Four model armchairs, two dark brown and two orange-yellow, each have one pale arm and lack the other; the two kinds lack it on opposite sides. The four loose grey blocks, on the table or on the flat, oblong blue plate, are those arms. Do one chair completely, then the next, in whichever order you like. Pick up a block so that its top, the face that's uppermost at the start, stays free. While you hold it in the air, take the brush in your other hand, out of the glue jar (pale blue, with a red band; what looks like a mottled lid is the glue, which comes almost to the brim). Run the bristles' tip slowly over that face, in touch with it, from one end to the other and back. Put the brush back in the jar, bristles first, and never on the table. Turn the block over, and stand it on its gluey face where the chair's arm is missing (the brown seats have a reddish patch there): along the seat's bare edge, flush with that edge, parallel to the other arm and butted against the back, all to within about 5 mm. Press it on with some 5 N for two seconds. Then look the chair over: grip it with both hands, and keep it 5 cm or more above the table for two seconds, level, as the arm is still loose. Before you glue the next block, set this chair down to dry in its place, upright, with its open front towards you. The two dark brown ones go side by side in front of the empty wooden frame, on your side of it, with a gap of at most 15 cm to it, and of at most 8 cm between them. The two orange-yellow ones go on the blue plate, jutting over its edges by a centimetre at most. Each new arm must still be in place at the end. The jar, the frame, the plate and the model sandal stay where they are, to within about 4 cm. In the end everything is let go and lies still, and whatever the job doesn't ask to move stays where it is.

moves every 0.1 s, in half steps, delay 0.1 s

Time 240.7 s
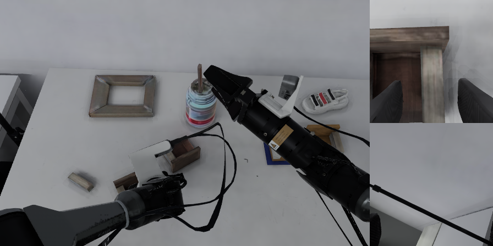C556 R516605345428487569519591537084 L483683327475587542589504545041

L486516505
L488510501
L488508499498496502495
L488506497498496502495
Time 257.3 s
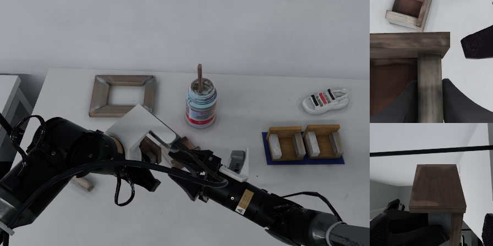C556 R499637322414499551495600494052 L484639322527590535575503434016

R569494586508548467495 L510506571509478483490
R602496598501558454500 L496520594509468485490
R624500599495562446500 L487526609511462485490
R628512564478550441500 L475534618513458485490
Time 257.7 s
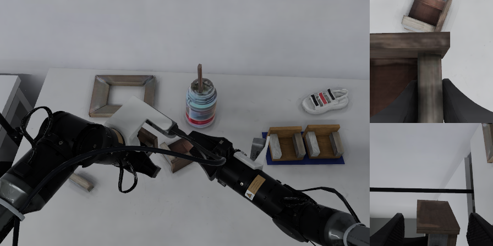C556 R513636336433514573515599494047 L481644332522589539584503445016

R622520533466538442500 L467538620513458483490
R581518479459514454500 L459540617515458485490
R542514467470502470500 L475522584513472485490
R515510477483496485500 L493500553513484487490
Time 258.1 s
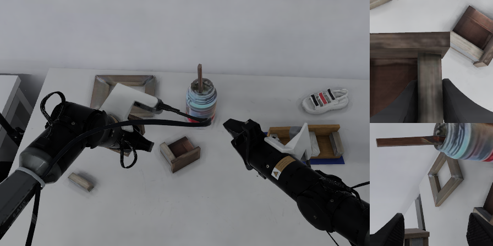C556 R528637337451542577536589474047 L473653346514589544593503464016

R506508496490492493500 L508484532513494489490
R506508468491498489500 L493498555515484487490
R510504473489500487500 L493498553513484487490
R517514483485500483500 L497494546513488487490
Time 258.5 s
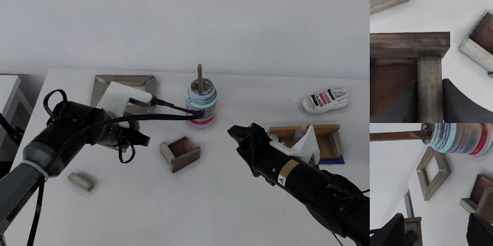C556 R530636333452546575539588471047 L471656350513588545595502469016

R512522497487500487500 L506484532513492489490
R506518502491498491500 L512478527513496489490
R502512502494498494500 L514478525513496489490
R500510504498498494500 L514478525513496489490
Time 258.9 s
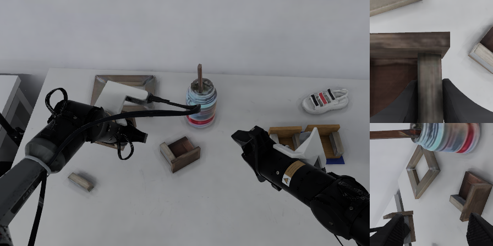C556 R531638332454551573541585467047 L470657350512588546596502471016

R498508502498498494500 L514478525513498489490
R498508502498498494500 L512478525513498489490
R498508502498498494500 L514478525513498489490
R498508504498498494500 L514478525513498489490
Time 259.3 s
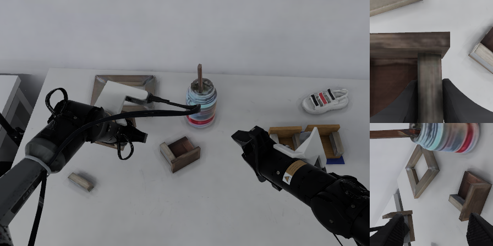C556 R531638332454551573542585467047 L470657350512588546596502471016

R498508502498498494500 L514478525513498489490
R498508502498498494500 L514478525513498489490
R498508502498498494500 L514478525513498489490
R498508502498500494500 L514478525513498489490
R498508502498500494500 L511480521511498491490
R498510502498500494500 L509484515508498494490
R498510502496498494500 L507488510506498496490
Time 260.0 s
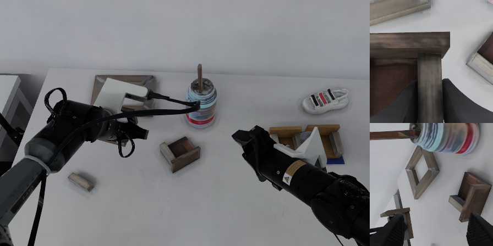C556 R532638333455551573541585467047 L471656353514586549596501472016

R496508502498498494500 L504490508
R496508500498496494500 L504490508
R496508500498498494500 L504490506
R496510502498498494500 L504490506
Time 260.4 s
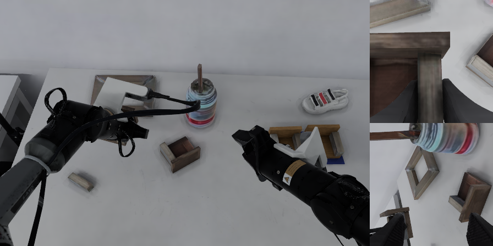C556 R532637333455551573542585467047 L471655353514586550596501472016

R498510502498498494500 L504490506
R496508502498498494500 L504490506
R496510502498498494500 L504490506
R496510502498498494500 L504490506
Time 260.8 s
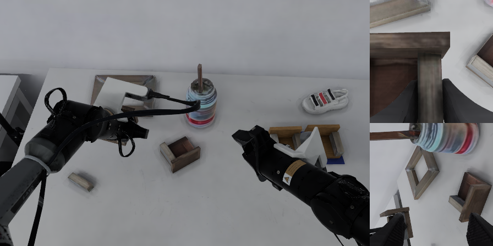C556 R532637333455551573541585467047 L471655353514586550596501472016

R496508502498498494500 L504490506
R498510502498498494500 L502492504
R496510502498498494500 L502494504
R496508502498498494500 L502494502
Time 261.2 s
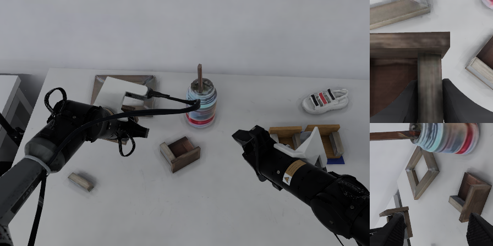C556 R532637333455551573542585467047 L471655353514585550596500472016

R504508498494498492500 L495502508500496500490
R512508493491498491500 L485510515500494500490
R514506473483490487500 L468528526500486500490
R515506457475484486500 L452542535498482502490
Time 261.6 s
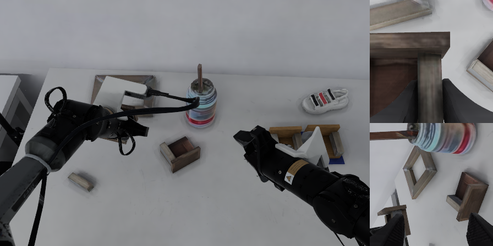C556 R533637331455554571544583465047 L470656355513585551597500475016

R491490422471464492500 L436560542498476504490
R468476396472446500500 L424572543496474504490
R442446379485428511500 L424572537496474504490
R426422370493420522500 L428568529496478504490
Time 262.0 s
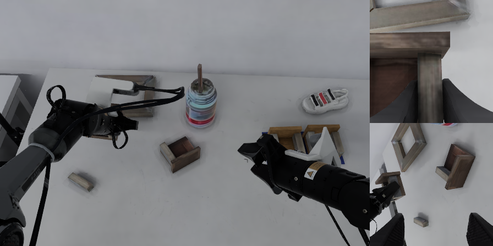C556 R532631318442561554551579467047 L460666363505586551599500490016

R424400372508418530500 L447550517496484504490
R428388372516420537500 L460536508496490504490
R441392385522430537500 L476518501498494502490
R452396397524436537500 L486508497
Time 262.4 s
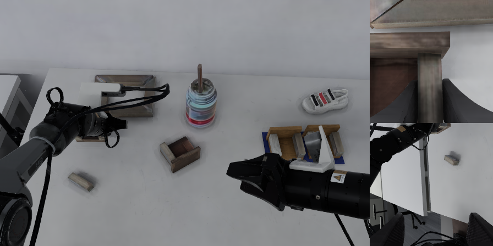C556 R523613301416543534545589497047 L453673365501587550600500498016

R465422420518452529500 L492502495
R472444438511462521500 L496502494
R477470457501472514500 L496502492
R480486469493478510500 L496502492
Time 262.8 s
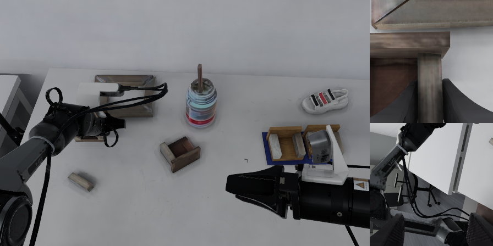C556 R521603293409530527535592516047 L453673366501586550600500499016

R480494475488480507500 L496502492
R480496475488480507500 L496502492
R482498475486482507500 L496502492
R483500477486482507500 L496502494
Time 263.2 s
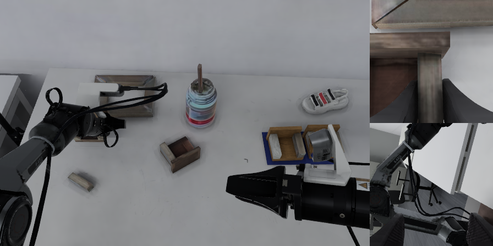C556 R521602293408530526535592517047 L453673365501587550600500499016

R483500477486482507500 L496500496
R481500477486482507500
R481500477486482507500
R481500477486482507500
R480500475486482507500
R480500475486482507500
R481500477486482507500
R481500477486482507500
R481500477486482507500
R481502477486482507500
R481502477486482507500
R481502477486482507500
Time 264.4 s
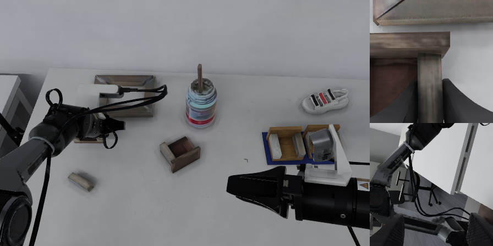C556 R521602293408529527535592518047 L452674365500587550600501499016

R481500477484482507500
R481502477484482507500
R483502479486484505500
R485504483488484503500
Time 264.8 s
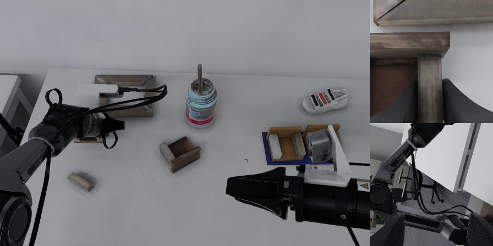C556 R521601292407528525533593518047 L452674365500587550600501499016

R485504483488484503500
R485504485488486503500
R485504485488486505500
R485504487488486505500
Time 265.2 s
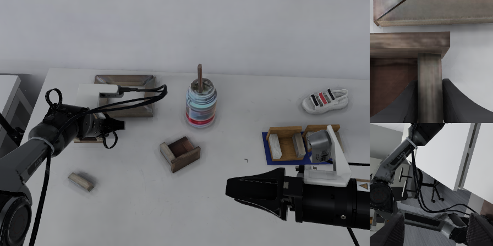C556 R521601292407529524533593518047 L452674365500587550600501499016

R485504485488486505500 L500508498
R485504487488486503500 L498516498
R487506487488488503500 L498530500498502502490
R487504487488488503500 L496540504
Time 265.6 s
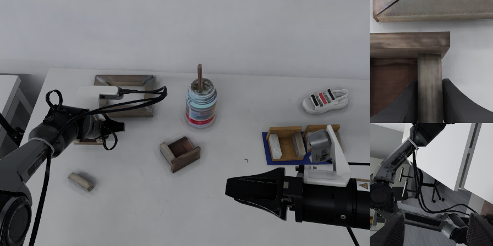C556 R521601292407528524533593518047 L452675364500587549600501499016

R487504485488486503500 L498548506
R487506485488486503500 L498554504
R487506485488488503500 L500548504
R487504485488488503500 L500540504
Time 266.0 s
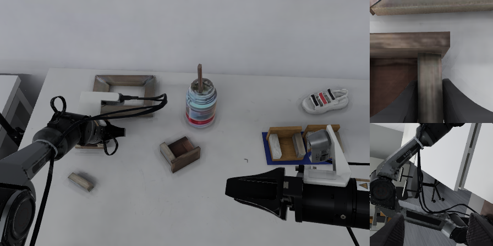C556 R521601292407528524533593518047 L452681364500587549600502497016

R487504487488488503500 L500530506
R487504487488488503500 L500524504
R487506487488488503500 L500518504
R487504485488488503500 L500514502
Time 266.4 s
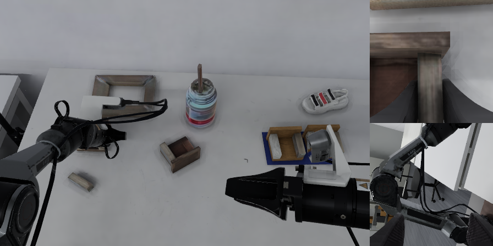C556 R521601292407528524533593518047 L451684364500587549600502497016

R487504485488488503500 L502512502498500500521
R487504487488488503500 L502512502498500500521
R487504487488488503500 L502512502498498500515
R487504485488488503500 L502512502
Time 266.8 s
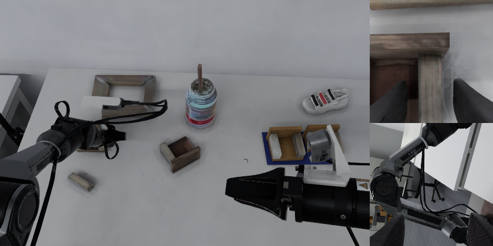C556 R521601292407528524533593518047 L451684364499587549600503497035

R487504485488488503500 L502512502
R487504487488488503500 L502512502
R487504487488488503500 L502512502
R487504487488488503500 L502512502
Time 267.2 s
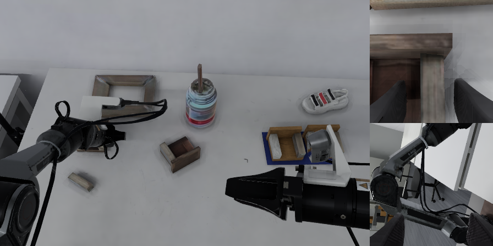C556 R521601292407528524533593518047 L451684364499587549600503498035

R487504485488488503500 L502510502
R487504485488488503500 L504496502
R487504487488488503500 L504486502
R489502487490488505500 L506468498
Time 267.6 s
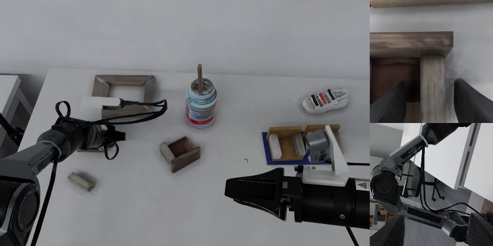C556 R520601292407529523533593517047 L451684364499587549600503498035

R489502487490490505500 L508452494
R489500489492490504500 L525438486498498496500
R489502489492490502500 L545430481494498496500
R491502489492490502500 L576432467488492495500
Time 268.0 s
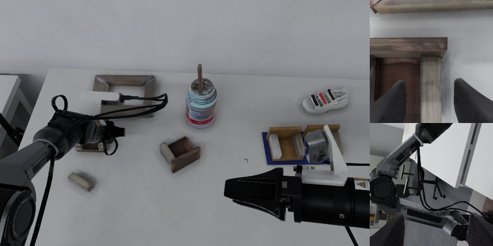C556 R520601292407528522532593517047 L452678363498588548600503498035

R491502489492490502500 L597436454484486495500
R491502489492490502500 L609448443482476497505
R491502489492490502500 L610458439482468501505
R491502489492492502500 L607478445486454505500
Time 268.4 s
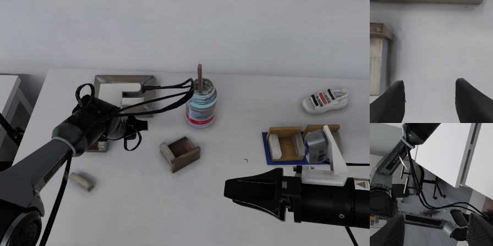C556 R520601291407529522532593516047 L469668357497591541600500507039

R492500493494494502500 L599496456490442507500
R494498494496496502500 L586524469497438508500
R496500494496496502500 L573542477501438512500
R496498494 L549538483505450512500
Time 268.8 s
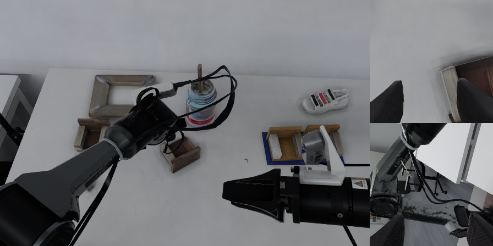C556 R520602291406529520532594515047 L490668352485592536592500538040

R496500494 L529528488505462512500
R496500494 L503514490503478510500
R496500494 L488504493501488512500
R496500494 L480498493499494512500
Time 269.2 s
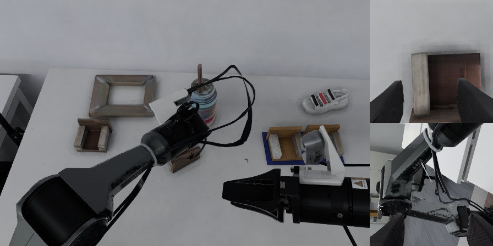C556 R520602291406529519532594515047 L497672351481591537586498552040

R496500494 L478498493497496514500
R496500494 L480498493497498514500
R496500494 L479498491497498514500
R498500496 L479498491497498512500
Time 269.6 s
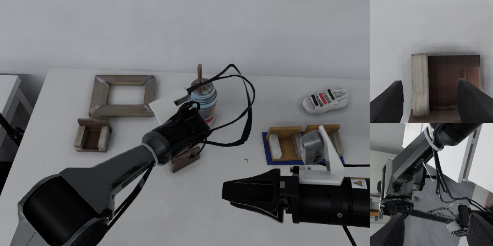C556 R519602291406528519531594515047 L497672351480591536585498552040

L479498491497498512500
L479498491499498512500
L479498491499498512500
L479498491497498512500
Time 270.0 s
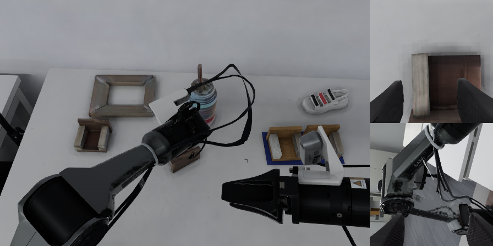C556 R519602290406528518531594514047 L497672351480591536585498553040

L477498491497500514500
L479498491497500514500
L479498491497500514500
L479498491497500512500
L479498491497500512500
L479498491497500514500
L479498491497500514500
L479498491497500512500
L479498491497500512500
L479498491497500514500
L479498491497500514500
L479498491497500512500
L479498491497500512500
L479498491497500514500
L474510494497500514500
L470520494495500516500
L464540496493500518500
L456556497491500521500
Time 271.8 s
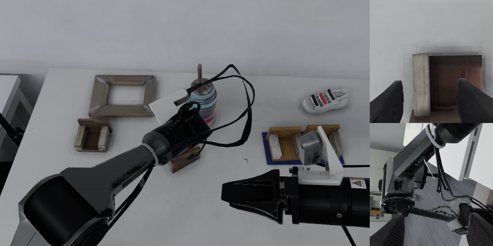C556 R519602290406528518531594514047 L496673351479591536585499552040

L456560501493500518500
L456554505493498516500
L462540504495498514500
L466528502497498512500
